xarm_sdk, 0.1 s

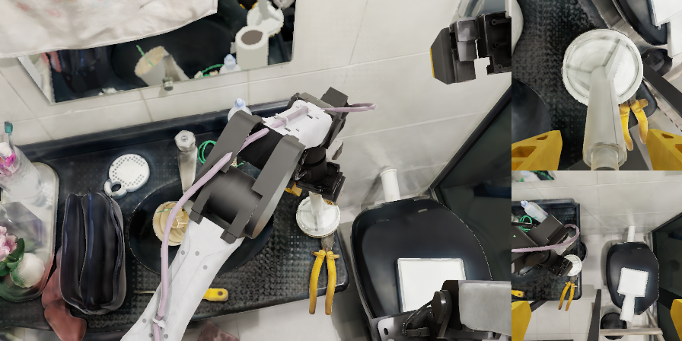R 275 -273 556, 47 1 -88, -1 -100 -2, 94. L 307 -118 122, -20 -10 -97, -56 -81 20, 57. Camera -39 69 1027, 42 -8 -90, -20 -98 0
right.set_servo_cartesian([274.9, -273.4, 555.8, -178.5, -28.3, -1.5])
right.set_gripper_position(850)
left.set_servo_cartesian([307.4, -117.7, 122.2, 168.4, 5.9, -35.9])
left.set_gripper_position(512)

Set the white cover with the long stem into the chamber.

right.set_servo_cartesian([275.0, -273.4, 555.8, -178.5, -28.3, -1.5])
left.set_servo_cartesian([307.3, -117.6, 122.1, 168.4, 5.9, -35.9])
left.set_gripper_position(508)
